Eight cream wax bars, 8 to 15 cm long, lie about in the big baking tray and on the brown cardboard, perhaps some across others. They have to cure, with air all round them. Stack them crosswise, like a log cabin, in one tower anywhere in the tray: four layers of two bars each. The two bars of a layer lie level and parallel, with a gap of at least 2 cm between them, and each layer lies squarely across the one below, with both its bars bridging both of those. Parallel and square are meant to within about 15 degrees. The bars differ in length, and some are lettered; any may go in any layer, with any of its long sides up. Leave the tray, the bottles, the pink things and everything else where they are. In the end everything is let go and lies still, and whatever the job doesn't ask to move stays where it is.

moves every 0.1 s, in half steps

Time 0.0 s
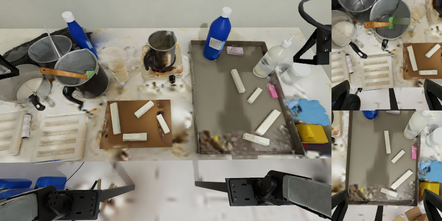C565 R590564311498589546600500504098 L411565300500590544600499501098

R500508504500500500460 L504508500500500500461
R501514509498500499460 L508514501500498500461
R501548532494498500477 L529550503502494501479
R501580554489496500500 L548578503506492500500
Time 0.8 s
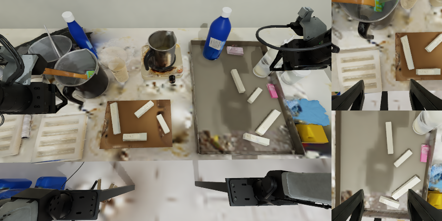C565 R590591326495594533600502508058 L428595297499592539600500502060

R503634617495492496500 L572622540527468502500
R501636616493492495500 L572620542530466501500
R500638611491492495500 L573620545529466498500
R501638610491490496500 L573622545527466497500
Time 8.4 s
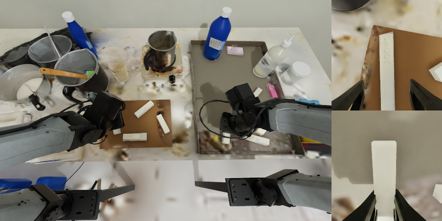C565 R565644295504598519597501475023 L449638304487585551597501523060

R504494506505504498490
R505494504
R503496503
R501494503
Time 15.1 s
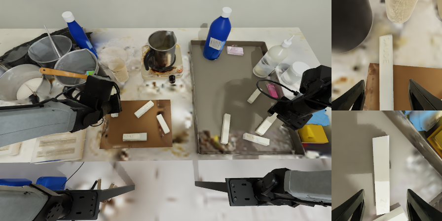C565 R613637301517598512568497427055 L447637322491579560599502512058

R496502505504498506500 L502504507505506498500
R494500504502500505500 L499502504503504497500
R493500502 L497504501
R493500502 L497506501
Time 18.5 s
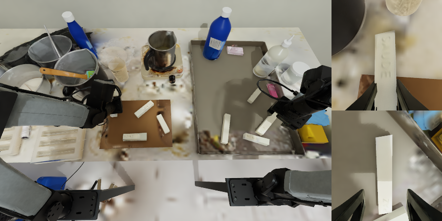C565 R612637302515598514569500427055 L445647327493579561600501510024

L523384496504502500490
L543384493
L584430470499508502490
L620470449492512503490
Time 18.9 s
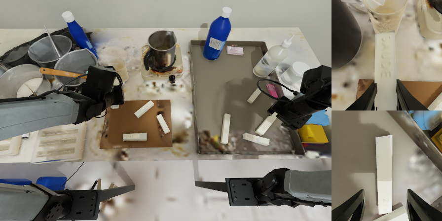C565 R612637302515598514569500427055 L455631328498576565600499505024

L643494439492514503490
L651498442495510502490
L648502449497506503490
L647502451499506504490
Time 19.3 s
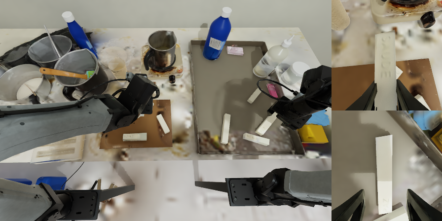C565 R612637302515598514569500427055 L484630320506578563600498492024

L644500452500506504490
L644498452500506504490
L644500452500506504490
L644500452500506506490
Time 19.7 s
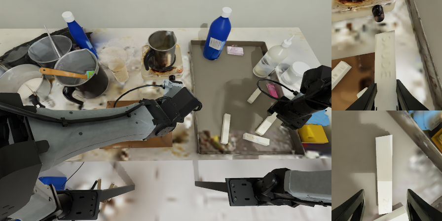C565 R612637302515598514569500427055 L512630313513577562598497483024

L643502452500508506490
L641502449501508509490
L635510449501508509490
L630518451500508511490
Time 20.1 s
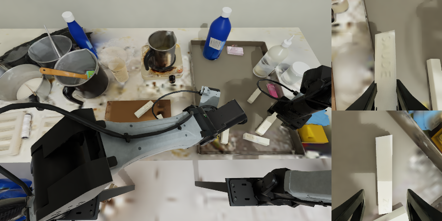C565 R612637302515598514569500427055 L541630306520577561597495475024

L595546459499506513490
L562570468499504513490
L516578480501500515490
L495572490501498513490
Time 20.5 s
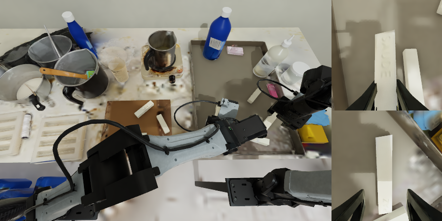C565 R612637302515598514569500427055 L553641301520578559595498470024

L490540498503496508490
L495512502506496502490
L497498503506496500490
L495498502506496502490
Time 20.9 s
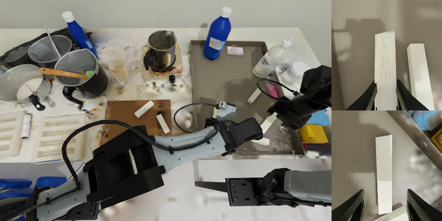C565 R612637302515598514569500427055 L553644301519579559595499470024

L493500502503496503490
L492500499503496503490
L494502500
L494502498
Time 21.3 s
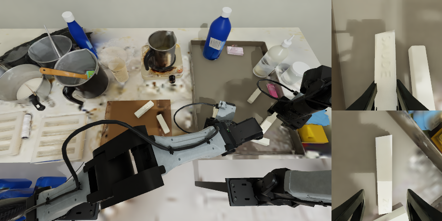C565 R612637302515598514569500427055 L553644301519578560596499472024

L495504496
L497504497
L498504495
L500504496
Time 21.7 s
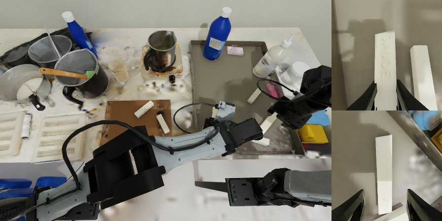C565 R612637302515598513569500427055 L552644301517578560596500472024

L501502496
hold
hold
hold
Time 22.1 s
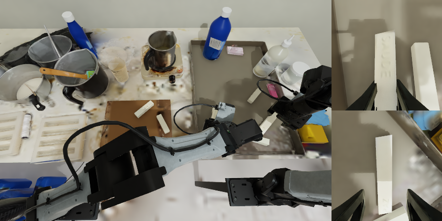C565 R612637302515598514569500427055 L552645301517578560596501472024

L504496501
L504496501
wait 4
R500504500 L500504500
R499510502 L500508500
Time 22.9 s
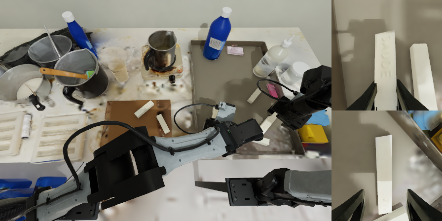C565 R612637302515598513569500427055 L552644301517578560596501472024

R501528503 L499522497
R501546503 L500534496498498499490
R502560501 L500534496
R500566496 L498532495
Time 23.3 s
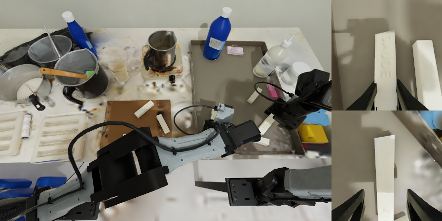C565 R612643302514598512569499427055 L552648301516578560596501473024

R501550498 L500518496
R502532501 L501508496
R503516503 L501508496
R500510500 L500508496
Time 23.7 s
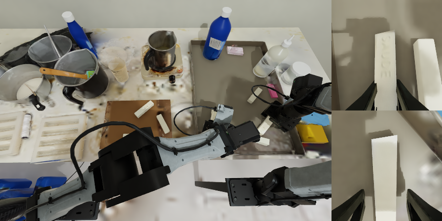C565 R613647303515598514568500427055 L552648301517578560596500473024

R497510492 L500508496
R495510490 L497508497
R494510487 L495508496
R494510487 L496506499
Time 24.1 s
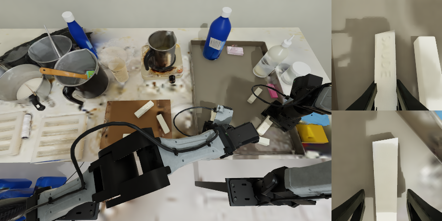C565 R613648303515598514568500427055 L552649300517578560596500473024

R494510489497500501460 L498502499500500500519
R496506494498500499460 L500500500500500500519
R499502497500500500462 L500500500500500500518
R498502499500500500475
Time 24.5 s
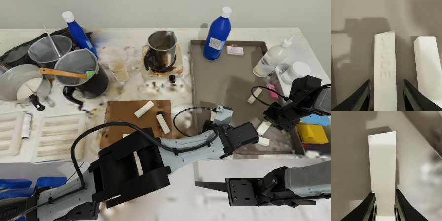C565 R613648302515598514568500427025 L552649300517578560596500473043

R499502497500500500475
R498502499500500500475
hold
R498492499 L498490499
R499484497 L498480499
R499452497 L498442499
R499420497 L498404499
R490404505503486499490 L481376506500504500500
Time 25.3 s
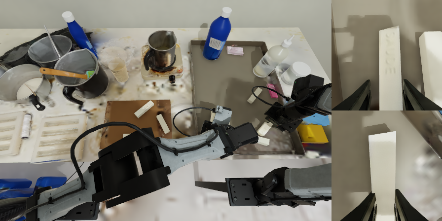C565 R612644301514598512568499427025 L550649300514580559596504473043

R482406513505472498490 L470348512502508494500
R452438507500440500490 L423362522504518491514
R421466504496410500490 L383402526503528493514
R399480506497386503490 L349446541502532494507
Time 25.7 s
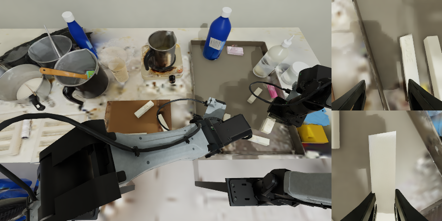C565 R607636302513598516585497448025 L535634299517580557594504466056

R391486505499374504490 L353462553504538491500
R387486504499370504490 L367460552506544485500
R386486506500366504490 L378450545507548481500
R386486506500364504490 L387442544510552480500
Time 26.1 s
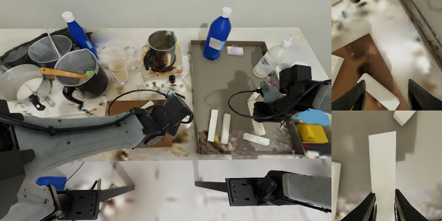C565 R590636303502598518600497508025 L504635305523583551589504454056

R387486504502364507490 L385444544512554481500
R386486501502364507490 L386454542511554483500
R385486503502364507490 L386462536512556485500
R390486507502370507490 L424484531511552487500
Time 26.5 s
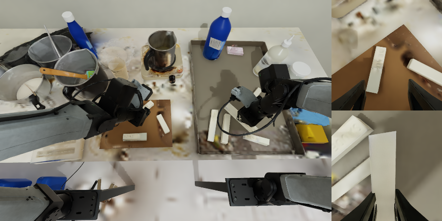C565 R574636303491599514574497568025 L478634312533582546581500441056

R394484509502374507490 L460502526513546488500
R418494507502402507490 L504512519513538488500
R437504504501426509490 L527520514511530489500
R460510500499456508490 L526512510508520490500
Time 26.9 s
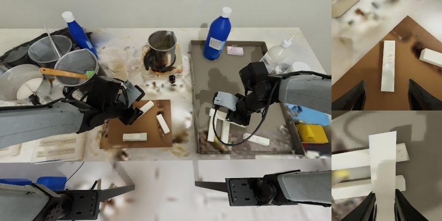C565 R564638303486599507536499593025 L474638314541581542572500431056

R471508504501474509490 L521494512510514491500
R476500508503484510490 L517482511510510491500
R478496507503490510490 L515482510507508492500
R478494500500492511490 L512484507505506491500
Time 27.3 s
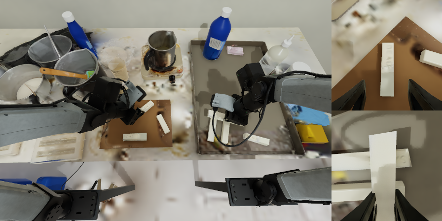C565 R563639304486599507530497595025 L476639315542580542571500429056

R479492498498492510490 L510486506505506493500
R480492497498494510490 L510486506505506493500
R481492495498494510490 L505490504504504495500
R484492496497496507490 L502492505
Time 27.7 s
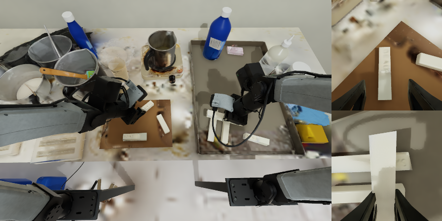C565 R562639304484598507528498596025 L477638315546578542568499427056

R488494498498496506490 L499494504
R492494499 L497496503
R497494501
R499494504
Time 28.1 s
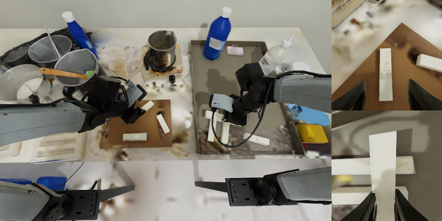C565 R560639304481598505527500596025 L477637315546578543568499427056

R500496504
R501498503
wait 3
R502504501 L502502501
R501508503 L501506503
R499520502501498498490 L507526509
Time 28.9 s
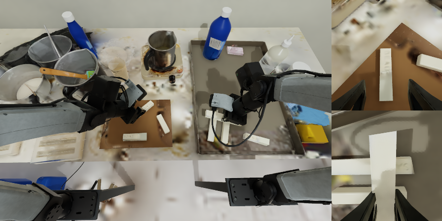C565 R560639304481598506527500596025 L477637316547577543568499427056

R499530504 L511544515
R499532504 L517564517
R502530501 L521572519
R503522497 L521550519
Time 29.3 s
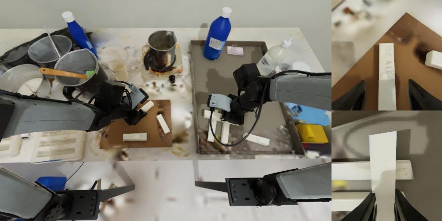C565 R560641305481598506526499597025 L477647316546579541568498427056

R504518495 L517526524
R505514493 L517504524507498498500
R504514491 L517498522507498498500
R504514489 L514502514
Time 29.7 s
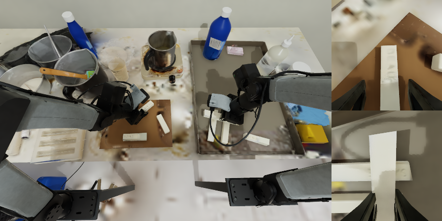C565 R560642306481598507526498597025 L478648318546578543569499427056

R504514489 L512508509
R504512491 L510510506
R503506497 L510510506
R502502501501500498519 L509508505499498502460
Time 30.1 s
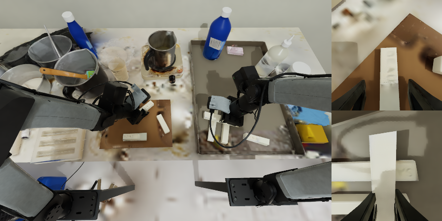C565 R560643304481598505526500597025 L479648319546578543569500427047

R502502501501500498519 L505504504500498500460
R502502501501500498518 L501500503500498500463
R503502499 L500500500500500500479
L500500500500500500480
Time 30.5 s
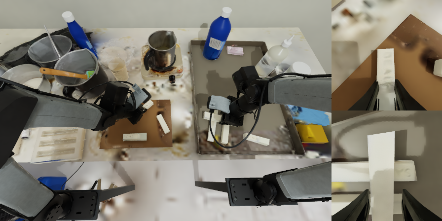C565 R560643305482598506526499597043 L480649319545578544569500428021

L500500500500500500480
hold
R501492498
R501484498
R501456498
R500428500
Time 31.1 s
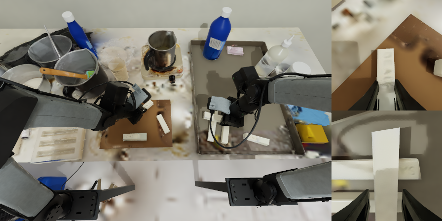C565 R560642303483598504526501597043 L480649319545578544569500428021

R505420504502514501500 L500492500
R509426505504528501500 L500482500
R521456489500560500506 L500444500
R534474479497590501506 L501404498
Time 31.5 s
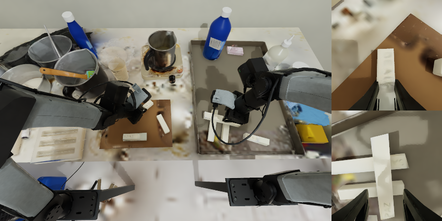C565 R561634304483598508538499592047 L479647319545578543569500428021

R543484476497614501500 L522378493501508498490
R550488476499628502500 L544370487503516499490
R551488485502638501500 L585416462497534501490
R551488490504640501500 L613466434492550505490
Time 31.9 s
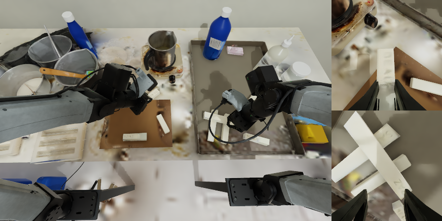C565 R567633298490599513582501558049 L490628320551575543563502422021

R553488490506644500500 L638498418491562507490
R555488491506644500500 L650512416492568505490
R556488487509646499500 L655514418493570506490
R557488485509646499500 L654506422495572502490
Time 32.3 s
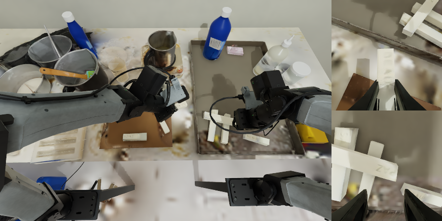C565 R574633295501599516600500496049 L516629309560577523534502406021

R557490481507646498500 L657498425497572501490
R557490479507646498500 L653498424497574501490
R558490477505646498500 L648506420497572503490
R559490475506646496500 L641512417494572504490
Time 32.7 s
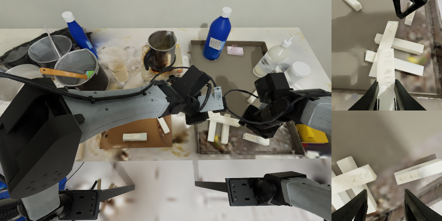C565 R581633292511599513576500435049 L545628301566575503499504400021

R559490473504644495500 L605534427493560508490
R559490475505644493500 L574552436491550507490
R557488479505642493500 L524566454490534509490
R554484482505638491500 L498566467490522509490
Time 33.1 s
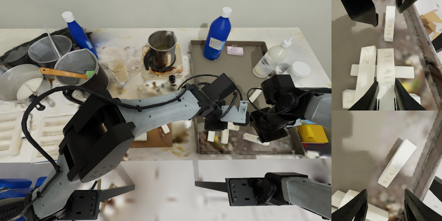C565 R589634287516599502519498402049 L560635293563577488477504403021

R546490486505616491500 L487542478492512505490
R539500487504594491500 L490516486493508502490
R527510491504562491500 L491504490494508500490
R521516495503540493500 L491504490494506500490
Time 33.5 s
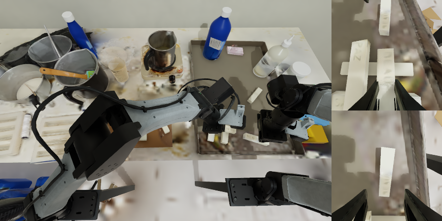C565 R592635285517598494478498403049 L559639292562578486475502403021

R517510500505522493500 L491504490494506500490
R517506500503516493500 L492504488494506500490
R515498501503510493500 L493504491496506500490
R515496501502508494500 L493506491
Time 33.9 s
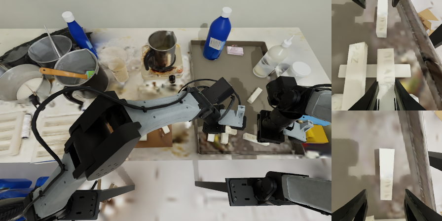C565 R593637285517598495473499404049 L559638291562577484473502404021

R513496499500508494500 L492506493
R513496499500508494500 L493506495
R511496498500506494500 L494506498
R509496499 L496504499
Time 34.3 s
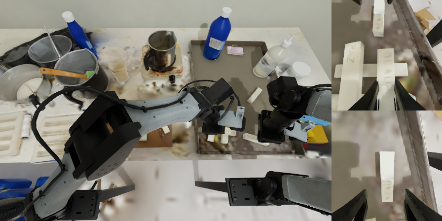C565 R594637285519598494470500405049 L559639290561577482471501404021

R506496500
hold
hold
hold
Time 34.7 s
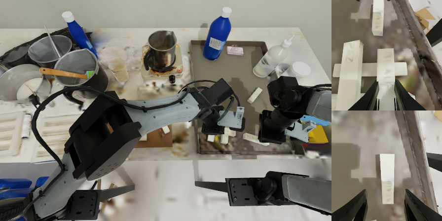C565 R595637285520598494469500405049 L558639290561577482471500404021

hold
R498504499 L499502502
R498508499 L497502503
R498524499 L496506505
R499540497 L495510507
R499544497 L497512507
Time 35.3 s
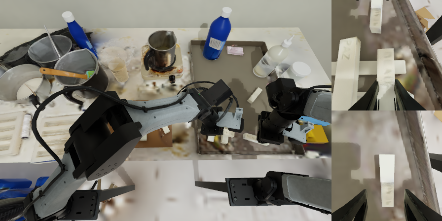C565 R595640284520598493469499405049 L557641290560578481471499404021

R500536500 L499516508
R502520507 L502516511
R502512507 L504516512
R499510502 L504514512
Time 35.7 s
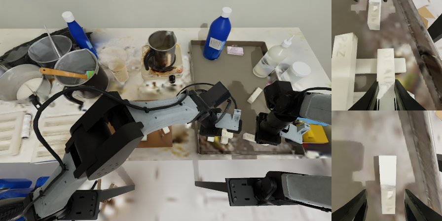C565 R595642285520598494469501405049 L557643289560578481471499404021

R499508497 L504510512
R498508495 L504504512
R498508495 L504502512
R499508497 L504502512
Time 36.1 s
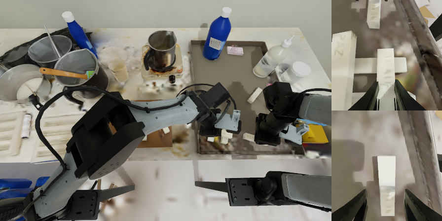C565 R595643284520598494469501405049 L557644289560578481471499404021

R500510500 L505502510
R499520502 L503502510
R501530503 L502500505
R501528503
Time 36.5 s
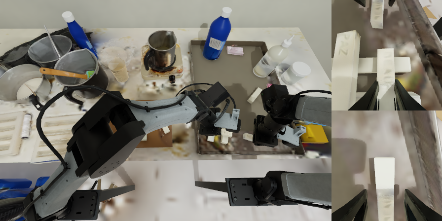C565 R595647283519598493469499405049 L557644291561577482472500404021

R502520505
R501508509504500500460 L500500500500500500520
R502504507504498500460 L500500500500500500520
R500502504503498499469 L500500500500500500518
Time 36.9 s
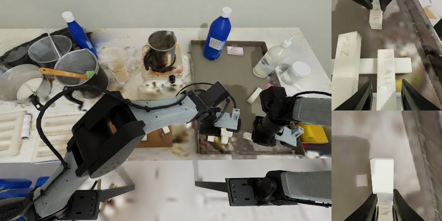C565 R595648284520598494469500405021 L558644291561577482472501404039

R499500502502498501480
R499500502502498501480
R499500502502498501480
R499492502 L499492497
R499482502 L499484497
R499444502 L499452497
R499408502 L496422499
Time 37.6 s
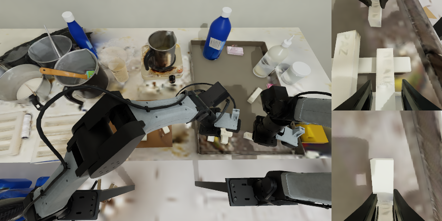C565 R595645284520598495469501405021 L557644290560578482472499404040

R492388505500486500490 L479408498500498500500
R483388506497472501490 L465394502501496496500
R460426498489440500490 L416402500504490495519
R441458497485412499490 L374424499504486495519
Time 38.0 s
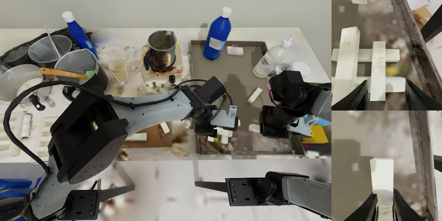C565 R592631288520598501485505401021 L548637289558579482474497403053

R430478503487390499490 L344446498504484495510
R430484516492380499490 L346454505507482492500
R429486524496374499490 L350454507509484488500
R425490529498370499490 L352452506511486487500
